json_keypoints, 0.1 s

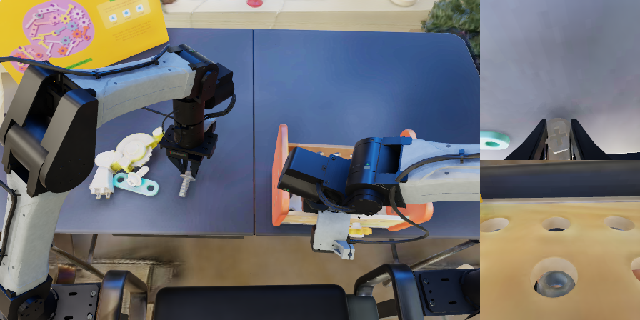R 175 -122 72, 38 -4 -92, 8 100 -1, 32. L 260 140 23, -31 9 -95, -26 -96 -1, 20. Camera -71 52 670, 48 -3 -88, -4 -100 1
{"right": {"points": [129.2, -117.1, 182.6, 172.9, -147.5, 72.0, 177.1, -96.0, 71.5]}, "left": {"points": [296.3, 128.9, 136.4, 254.3, 120.6, 22.5, 264.8, 159.2, 22.8]}}

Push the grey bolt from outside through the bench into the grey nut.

{"right": {"points": [128.9, -116.9, 182.5, 173.2, -142.2, 72.0, 176.5, -101.2, 71.6]}, "left": {"points": [294.8, 129.3, 148.9, 257.6, 129.3, 34.4, 262.9, 148.6, 34.4]}}
